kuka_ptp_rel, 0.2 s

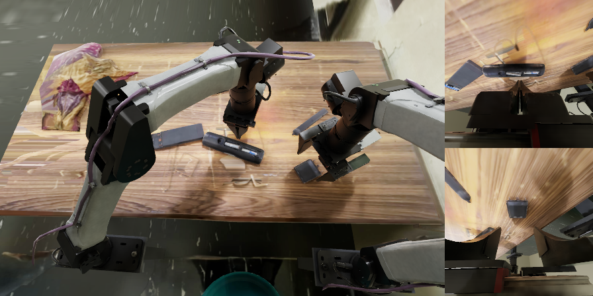R joints 16 91 58 -56 0 76, 237 -207 65, 0 0 -100, -87 -49 0, 80. L joints -44 136 123 -72 0 -26, 314 -19 72, 7 -7 -100, -31 -95 4, 0. Camera 12 -14 628, 42 6 -91, 6 -100 -4

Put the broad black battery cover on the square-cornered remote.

R: GRIP(79.6)
L: PTP_REL {A1 0.03, A2 0.14, A3 0.33, A4 -0.20, A5 0.00, A6 0.03}
